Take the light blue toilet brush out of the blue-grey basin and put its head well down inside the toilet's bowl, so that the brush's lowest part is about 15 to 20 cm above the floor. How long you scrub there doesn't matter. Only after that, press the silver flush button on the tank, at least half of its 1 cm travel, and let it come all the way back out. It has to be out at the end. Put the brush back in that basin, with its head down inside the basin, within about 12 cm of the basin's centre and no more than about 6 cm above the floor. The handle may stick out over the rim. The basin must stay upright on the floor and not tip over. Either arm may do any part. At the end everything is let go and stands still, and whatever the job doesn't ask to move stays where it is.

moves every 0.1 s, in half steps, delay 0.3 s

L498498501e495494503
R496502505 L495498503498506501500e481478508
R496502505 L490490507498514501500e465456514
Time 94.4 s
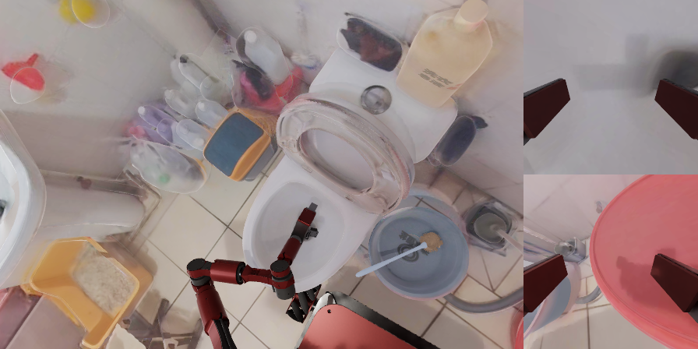C575 R651805125538563568560540430092e585798017 L470806244523583550460555427092e379767196

L484482509497518499500e448432521
R496500502 L478472510496518497500e438408524
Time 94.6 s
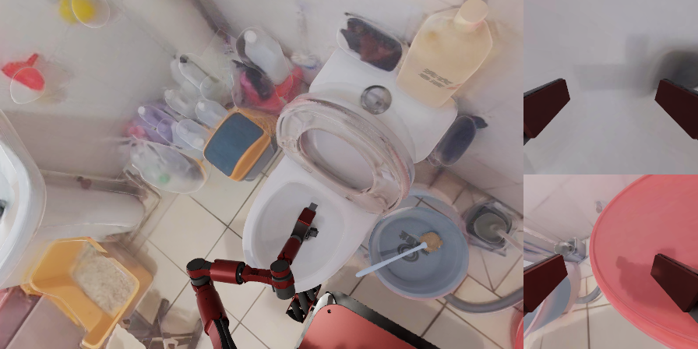C575 R651805125538563568560540430092e585798017 L470806244524583550460555427092e378766197

R496500502 L473462510496520497500e432386525
L472450506495520496500e432368521
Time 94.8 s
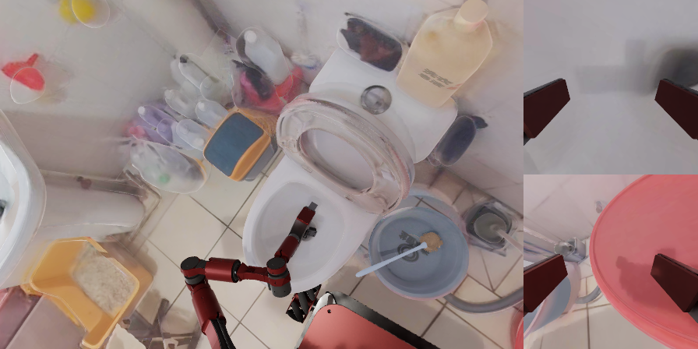C575 R651805125538563568560540430092e585798017 L469804245527584547456555429092e374761199

L470438503494520494500e434354513
L468428499494518494500e440342503
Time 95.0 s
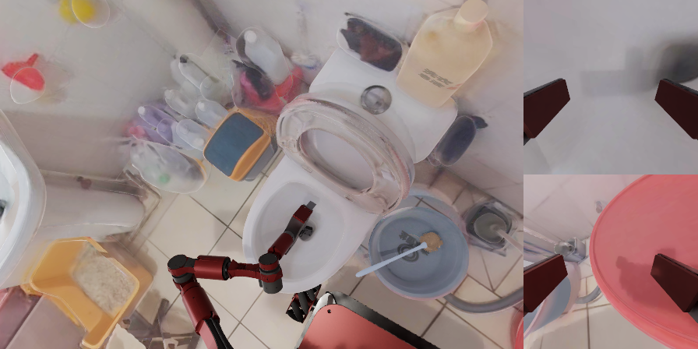C575 R651805125538563568560540430092e585798017 L468800246532584544452554431092e367750202

L469420496494514492500e451336493
L472412495495510491500e460336481
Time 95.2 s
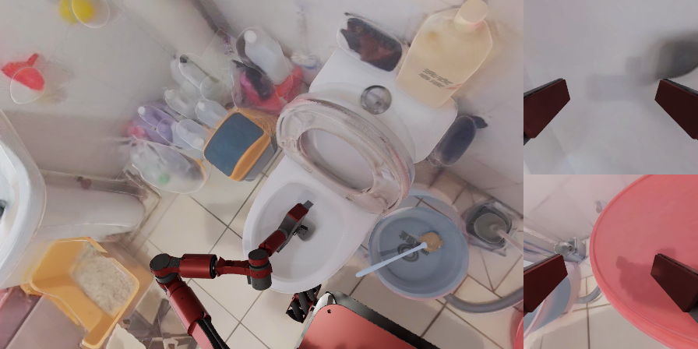C575 R651805125538563568560540430092e585798017 L465794246537584540448554434092e360736204

L478408493497506490500e471340472
L483408493499504489500e483348464
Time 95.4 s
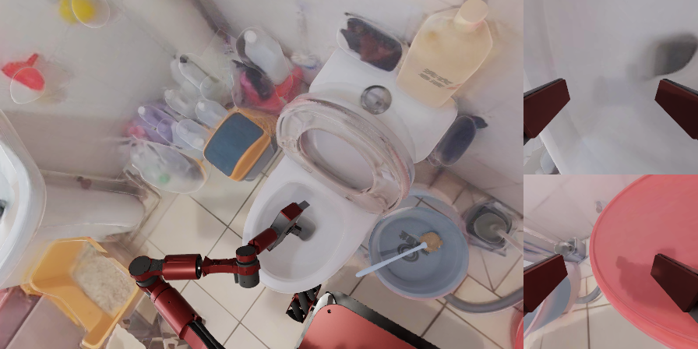C575 R651805125538563568560540430092e585798017 L463786246543583535446555436092e354719203

L486412496499502489500e491364457
L491416500501498488500e499380455
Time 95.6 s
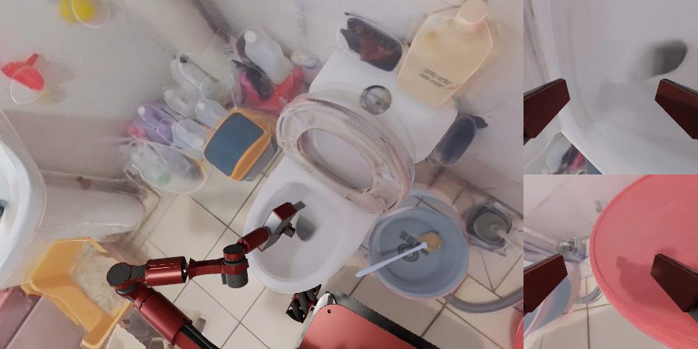C575 R651805125538563568560540430092e585798017 L461776245547582532446556437092e350702201

L493440495500498491500e505404463
L495454498502498495500e504432470
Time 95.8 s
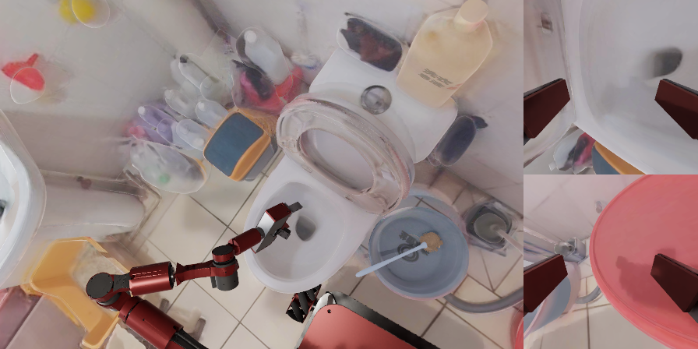C575 R651805125538563568560540430092e585798017 L460765245552579532448559438092e349687197

L497472499e505462484
L497494499e502486495
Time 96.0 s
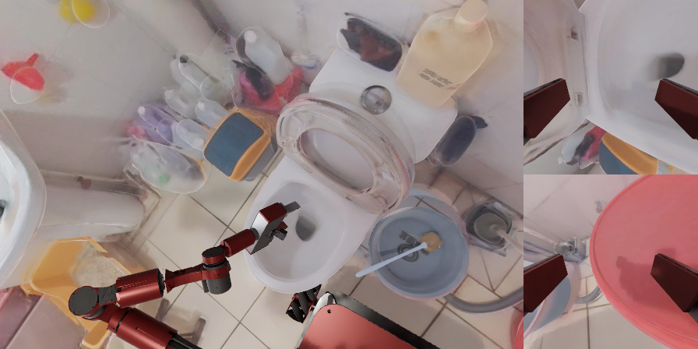C575 R651805125538563568560540430092e585798017 L459757244555577532451561437092e349675193

L497504499
L496506502
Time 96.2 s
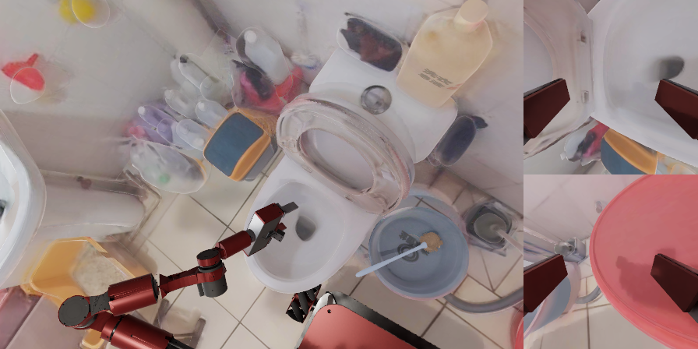C575 R651805125538563568560540430092e585798017 L459752244557576533453562437092e349669190

L498504501
L497504499
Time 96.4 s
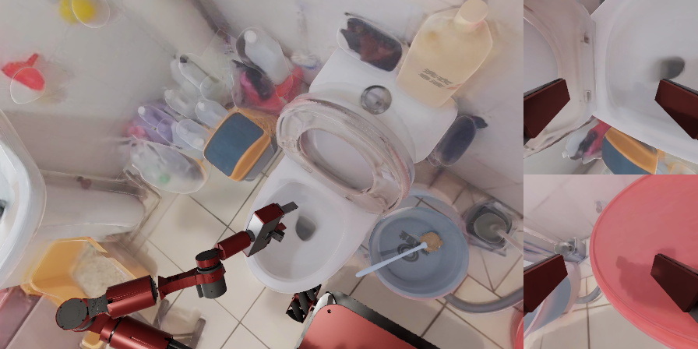C575 R651805125538563568560540430092e585798017 L459751244557575533453562437092e349668190

L497506499
L498504501
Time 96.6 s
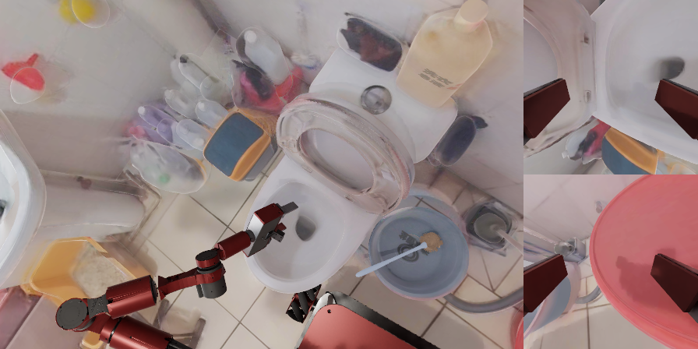C575 R651805125538563568560540430092e585798017 L459751244557575533453563437092e349668190

hold
hold
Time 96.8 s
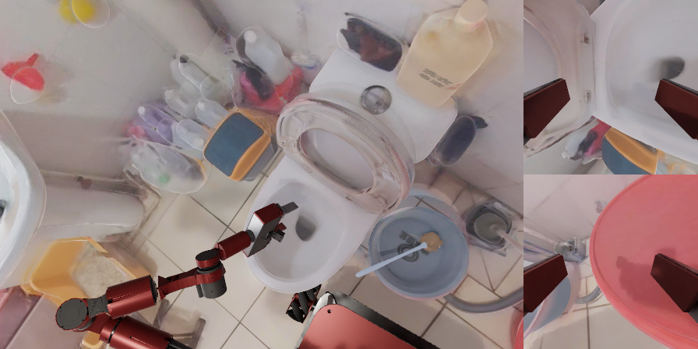C575 R651805125538563568560540430092e585798017 L459751244557576533453562437092e349668190

hold
L496498502e501492497
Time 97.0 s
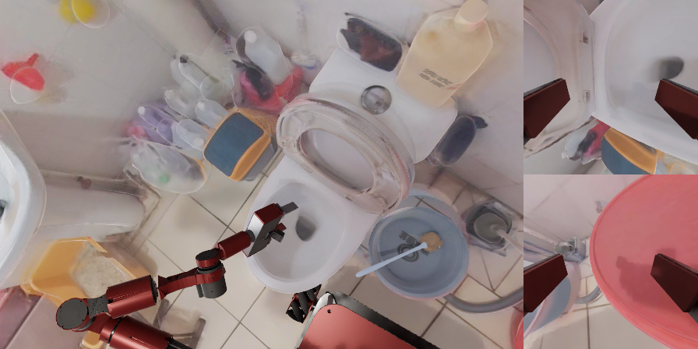C575 R651805125538563568560540430092e585798017 L459751244557576533453562437092e349668190

L488494511506504506500e506478494
L478488523511506512500e514462492
L472482533517508518500e524446489
L472476540522512524500e538432491
